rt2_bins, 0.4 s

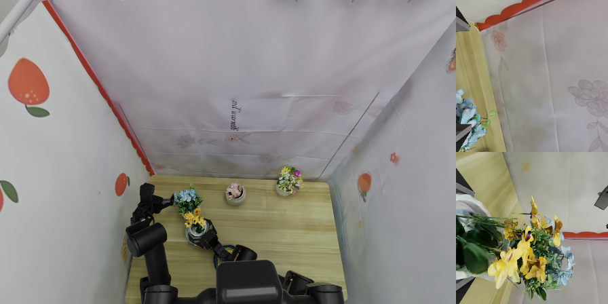R 348 193 61, 70 68 -22, 70 -71 0, 89. L 465 331 247, 80 -21 -56, -27 -96 -1, 107. Camera 59 47 1329, 49 -1 -87, -1 -100 1

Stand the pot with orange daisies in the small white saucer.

0 128 128 129 129 127 128 1 128 128 128 128 128 128 0
